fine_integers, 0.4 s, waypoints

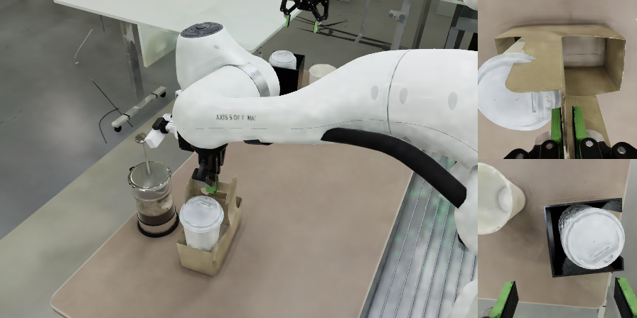R 633 -401 250, 2 19 -98, 98 17 5, 82. L 530 301 204, -1 -1 -100, 19 -98 1, 12. Camera 175 821 824, 37 -66 -66, -87 -49 0
63331,-40134,24992,-19418,-23141,-2413,8240,52993,30089,20405,31186,3049,-99,1202

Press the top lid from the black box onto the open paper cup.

68203,-40631,22887,-16206,-26069,-1481,8240,52991,30084,20668,31267,3057,-166,212
